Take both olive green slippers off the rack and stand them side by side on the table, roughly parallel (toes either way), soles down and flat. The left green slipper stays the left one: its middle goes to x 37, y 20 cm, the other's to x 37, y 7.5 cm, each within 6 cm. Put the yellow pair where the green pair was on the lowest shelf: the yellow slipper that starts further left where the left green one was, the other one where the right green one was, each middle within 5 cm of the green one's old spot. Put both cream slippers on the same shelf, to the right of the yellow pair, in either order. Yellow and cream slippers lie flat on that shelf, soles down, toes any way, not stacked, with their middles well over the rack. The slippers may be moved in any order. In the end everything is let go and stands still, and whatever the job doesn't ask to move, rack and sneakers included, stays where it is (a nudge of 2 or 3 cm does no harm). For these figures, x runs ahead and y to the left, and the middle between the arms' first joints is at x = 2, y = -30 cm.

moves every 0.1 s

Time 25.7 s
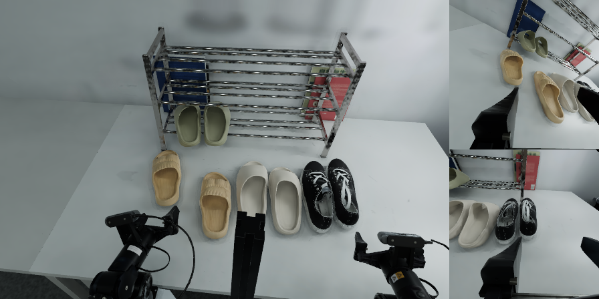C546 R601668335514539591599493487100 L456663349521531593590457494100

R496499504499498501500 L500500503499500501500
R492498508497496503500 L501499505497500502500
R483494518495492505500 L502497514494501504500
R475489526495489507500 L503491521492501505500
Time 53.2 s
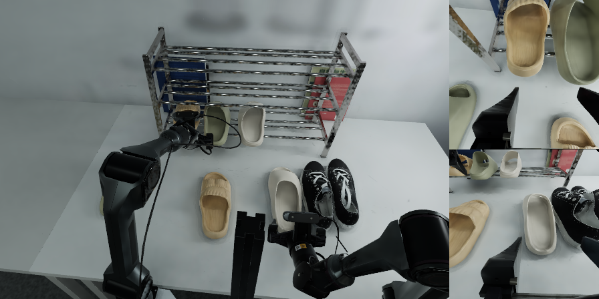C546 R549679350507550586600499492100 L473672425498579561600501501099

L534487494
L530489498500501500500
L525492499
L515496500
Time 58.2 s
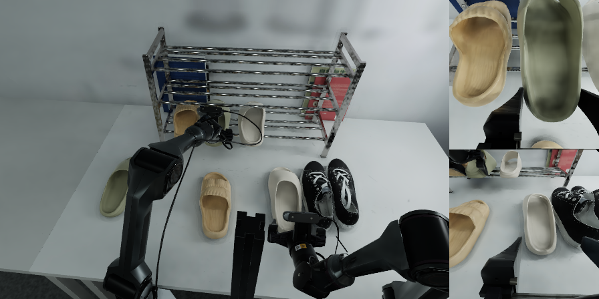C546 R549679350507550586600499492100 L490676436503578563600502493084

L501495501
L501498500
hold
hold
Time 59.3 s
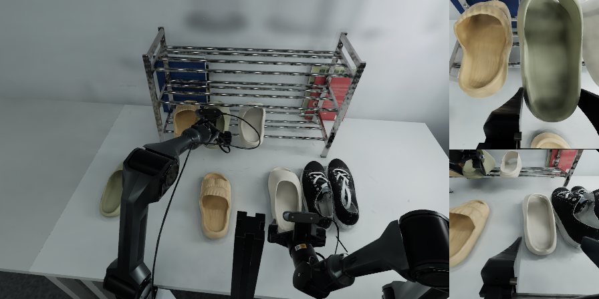C546 R549679350507550586600499492100 L488676431505577564599502490084

L491503462500507501490
L490503461501506501490
L489502462501506501490
L487503462501506501490
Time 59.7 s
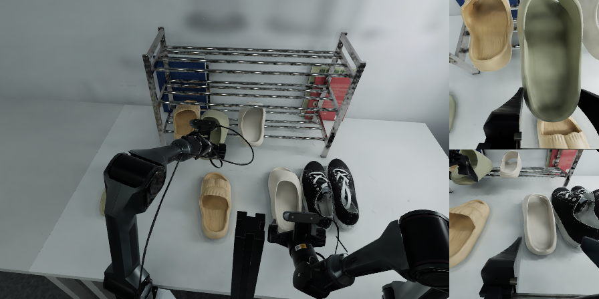C546 R549679350507550586600499492100 L484676418508577563599504483084

L486503462501506500490
L485504462501506500490
L483504463501506500490
L482504464501506501490
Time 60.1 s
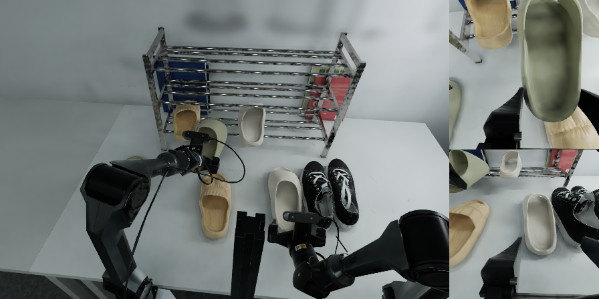C546 R549679350507550586600499492100 L481677406512576564597503477084

L481505465502506501490
L480506465502506501490
L478507466502506501490
L477508466502505501490
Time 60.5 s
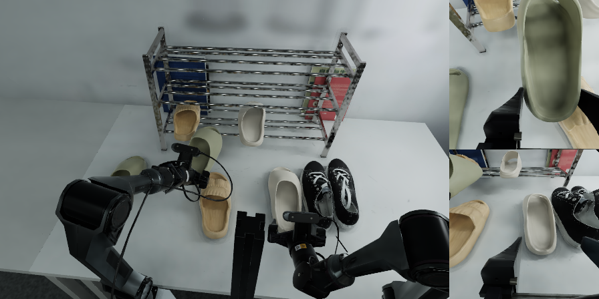C546 R549679350507550586600499492100 L474678394516575564596504471084

L476510468501504502490
L475512469500503502490
L473515471
L471517473499500501490
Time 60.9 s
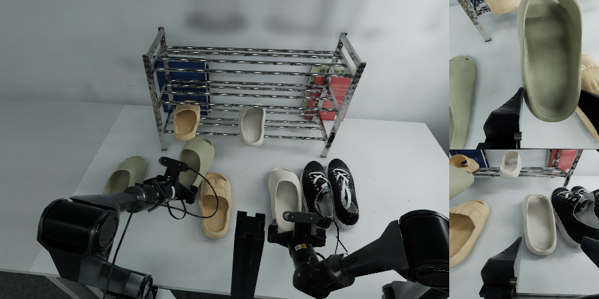C546 R549679350507550586600499492100 L464682382517574565594507468084

L469517477499497500490
L467517480498494499490
L465518484498492498490
L463518487498492498490
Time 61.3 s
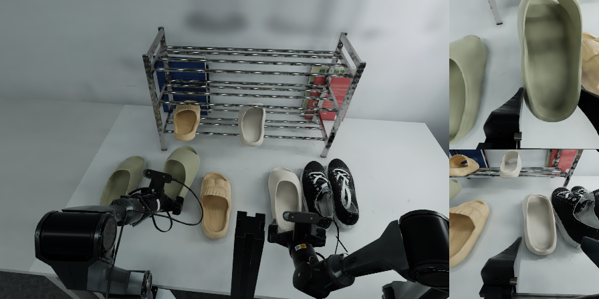C546 R549679350507550586600499492100 L454686376514575565596505474084

L465519490498493499490
L470519493498494499490
L476519494497496499490
L485513496498497499490
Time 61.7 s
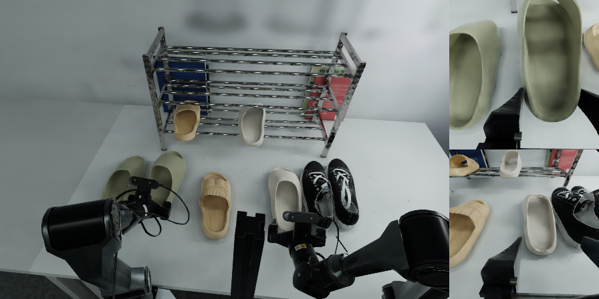C546 R549679350507550586600499492100 L443691373510575565598503481084

L488512497498497499490
L489513496498498499490
L489513496497498499490
L490512497497497499490
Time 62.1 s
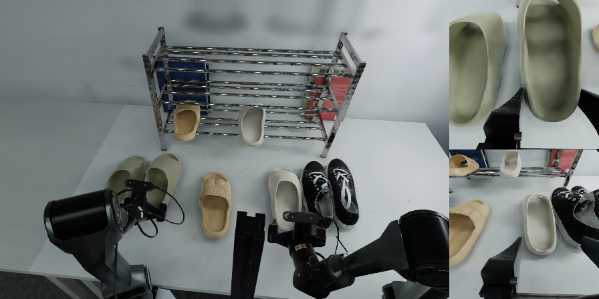C546 R549679350507550586600499492100 L441693373510575565598503482084

L491511497497498499490
L492511497
L492510498498498499490
L493510498
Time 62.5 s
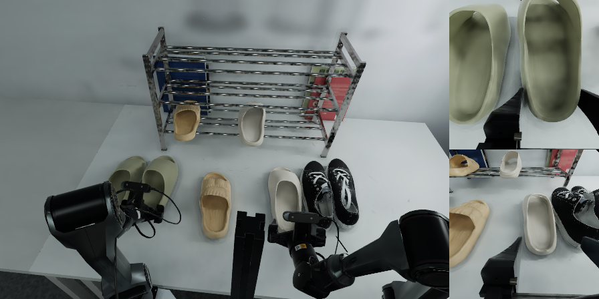C546 R549679350507550586600499492100 L438695372509576564599502484084

L495508498498499499517
L496506498498498499517
L498505498498498499514
L498506498
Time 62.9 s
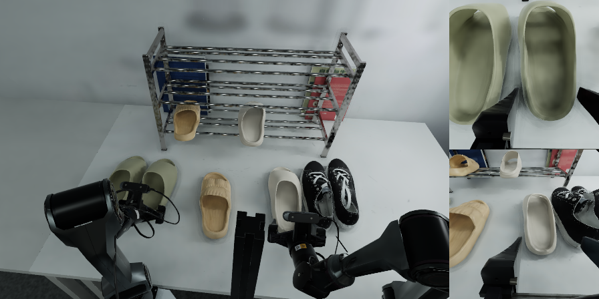C546 R549679350507550586600499492100 L437695372509576564599502484099

L498506498
L498506498
L498505498
L498504498
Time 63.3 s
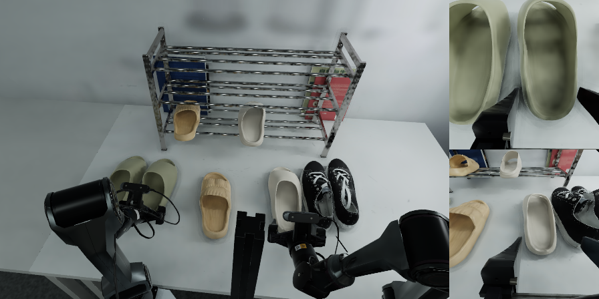C546 R549679350507550586600499492100 L437696372510577563599501484099

L498502499
L498502499
L498501499
hold
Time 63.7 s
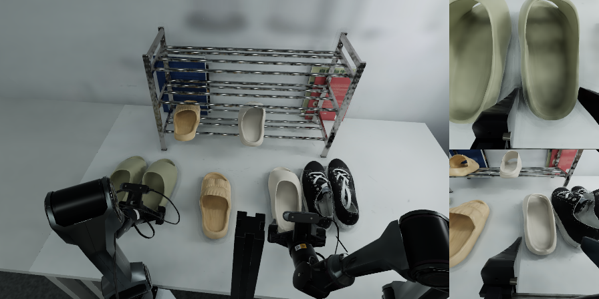C546 R549679350507550586600499492100 L437697372509577563599500485099

hold
hold
hold
hold
L500494495501499503500
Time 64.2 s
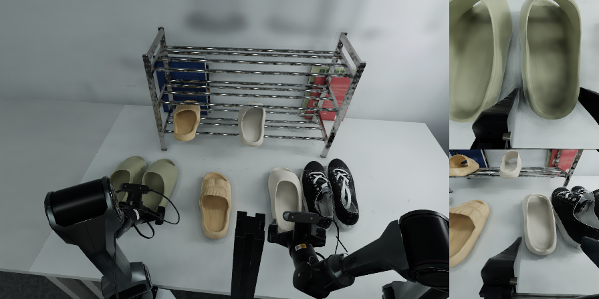C546 R549679350507550586600499492100 L437697371509577563599501485099

L500489490501496505500
L503480482499493509500
L507476475497491510500
L512477475493491507500
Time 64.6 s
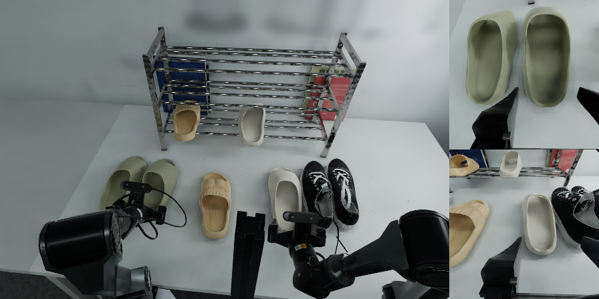C546 R549679350507550586600499492100 L437690368498577564599511490099

L516481476490491504500
L523483482488494498500
L529483487487497494500
L533487491488502489500
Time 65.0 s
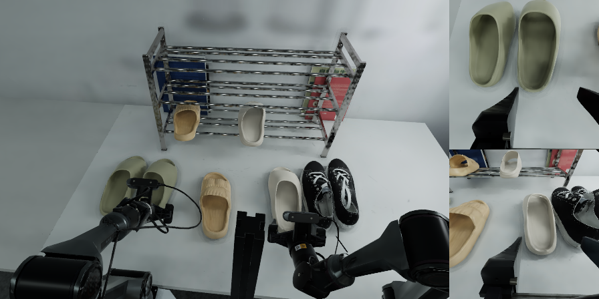C546 R549679350507550586600499492100 L444684362493585552599511497099

L534490494491505487500
L535494497496508485500
L536495500500509484500
L538497501505508484500
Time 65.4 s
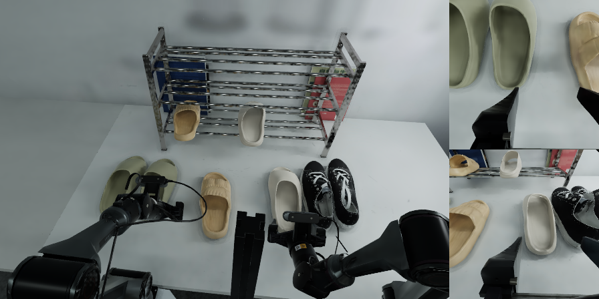C546 R549679350507550586600499492100 L455682361511588547599493489099

L539498502509506485500
L539500501514502487500
L540501500517500488500
L537500499518498491500
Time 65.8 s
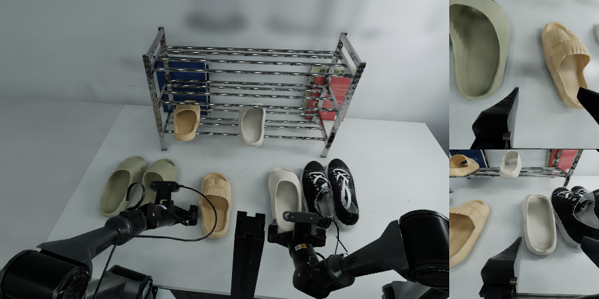C546 R549679350507550586600499492100 L467683360524580554597482483099

L533499498517496492500
L527498496515495495500
L522499494514494498500
L518499491513494501500
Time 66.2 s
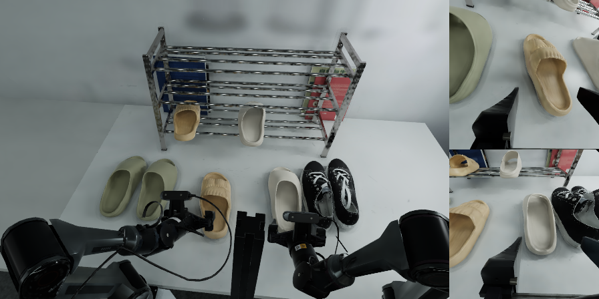C546 R549679350507550586600499492100 L479682359530567568595476482099

L517498489513494503500
L515497486513494505500
L513496485512493506500
L511494488511494504500
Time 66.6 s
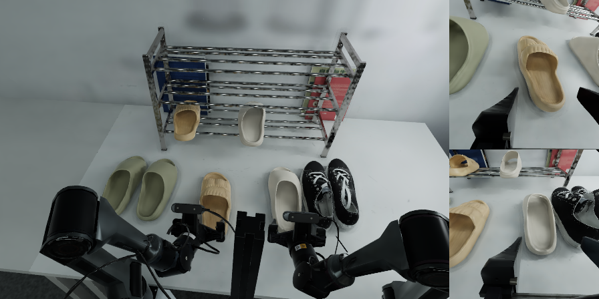C546 R549679350507550586600499492100 L486683353522559577597485483099

L509493490510495504500
L507494491509496503500
L507494493508497503500
L505495494506497503500
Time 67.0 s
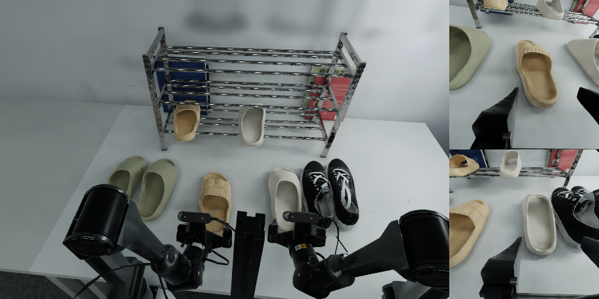C546 R549679350507550586600499492100 L489682351518554582598490485099

L504495495506497503500
L504496495506498503500
L504496495506498503500
L504495495505499502500
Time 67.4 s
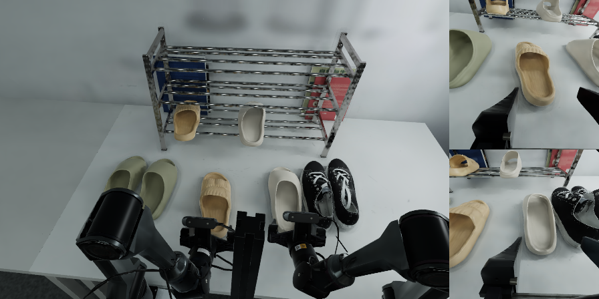C546 R549679350507550586600499492100 L491682349514551585599494487099

L502495497504499502500
L500496499503500501500
L499497501503500501500
L499497501
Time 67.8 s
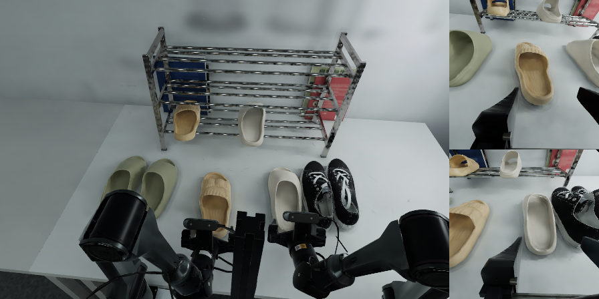C546 R549679350507550586600499492100 L492681348513550585599494489099

L499497501
L499496501
L499497501
hold
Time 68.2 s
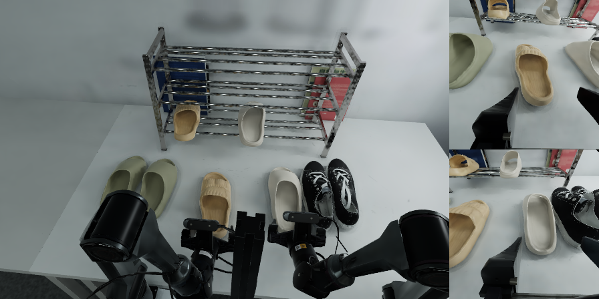C546 R549679350507550586600499492100 L492681348513549586599495488099

hold
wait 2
R500504503499500500500 L498504503497500501500
R501509506498500501500 L497507505495500501500
R500518512496500501500 L498515511490498502500
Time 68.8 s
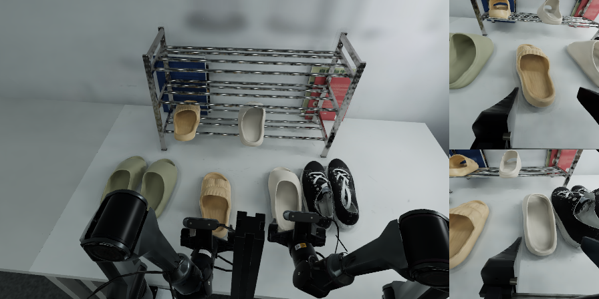C546 R549679351507550586600500492100 L491681349512549586599496489099

R499526516494499500500 L499522515486496503500
R499532519494499500500 L504528516485495503500
R498533520495499500500 L510530515486496503500
R497532520496499501500 L511531515488497503500
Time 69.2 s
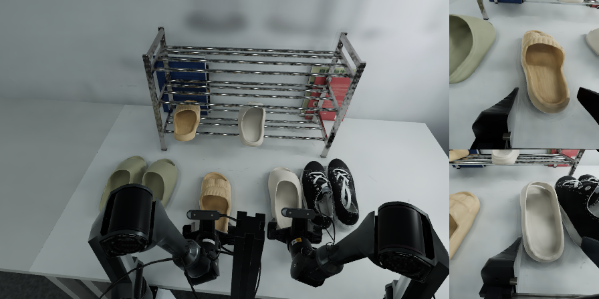C546 R550689357508555583600498491100 L490690354502562578600500497099

R496531521496499502500 L509531516490497503500
R496521514497499502460 L507521511493499501460
R496512507498499501460 L507511505496500499460
R497505503499499500460 L506504501498501498460
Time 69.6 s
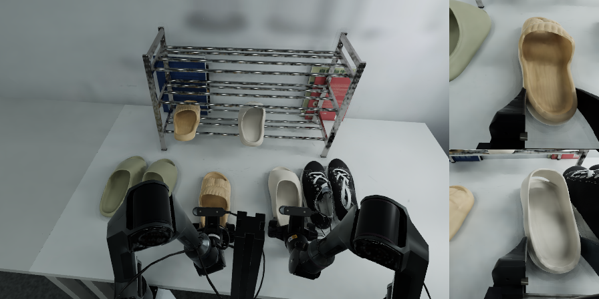C546 R550695361507557582600500491084 L491696358499566575600503498076

R498504501499499500460 L504503500498500498460
R498504501499499500460 L504503500498500498460
R498505501499499500460 L504503500498500498460
R496501502 L504501501
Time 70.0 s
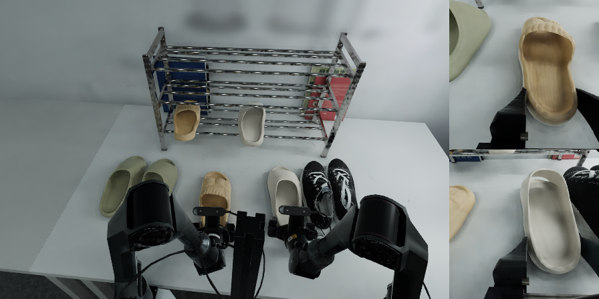C546 R550695362507556582600500492083 L491696358499566575600503499075

R494498503499501500490 L503500502
R490491507500502500490 L502496506499502499490
R488485510 L501493509499503499490
R490484510502502499490 L501491509499503499490
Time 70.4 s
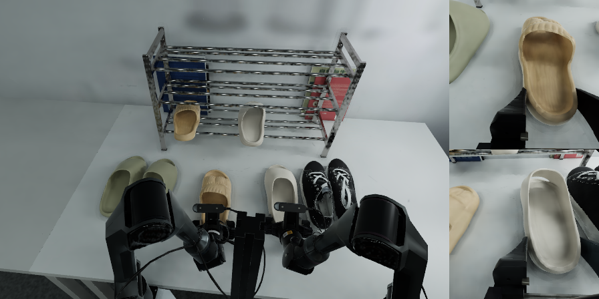C546 R546694364508558581600500491083 L491696360500567574600502498075

R494482511502502499490 L500491508
R497482511503503500490 L500490508501503500490
R498482511503503500490 L501490507502502500490
R498483510503502501490 L501490507502502500490
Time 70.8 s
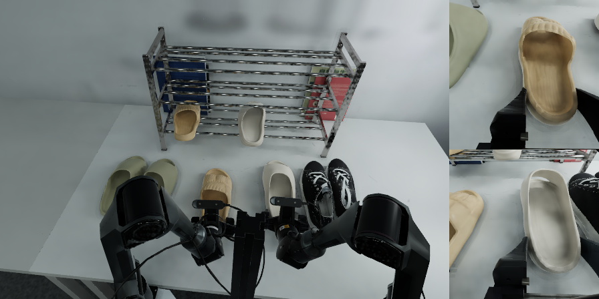C546 R544691366509557582599499490083 L491695362502569573600502496075

R499484510503502501490 L500490507503502500490
R499485509 L501489508503502500490
R499485509 L501489508503502500490
R499485508 L500489507503501500490
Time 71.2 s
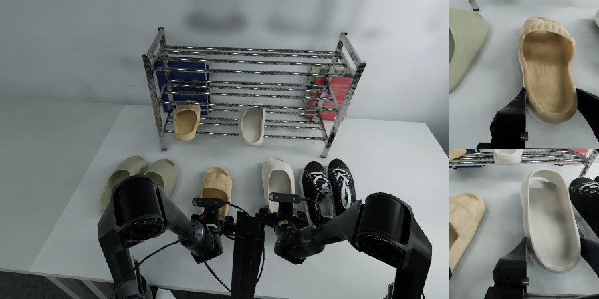C546 R543689369510557582599499489083 L491694363502568573600502495075

R499487506 L501490505
R500489504 L502491504
R501490503 L502491504
R501490503 L502492504
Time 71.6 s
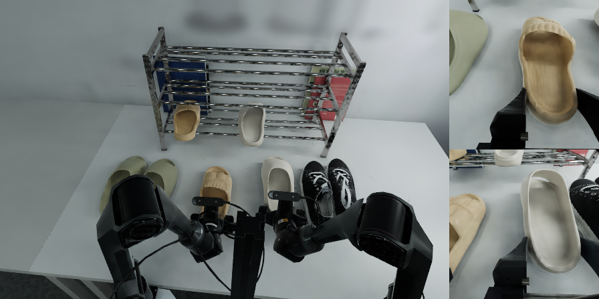C546 R543689369510557582599499489083 L491694363502568573600502494075

R501490503 L502492504
R501490502 L501493504
R501492502 L500494503
R501494502 L499496502
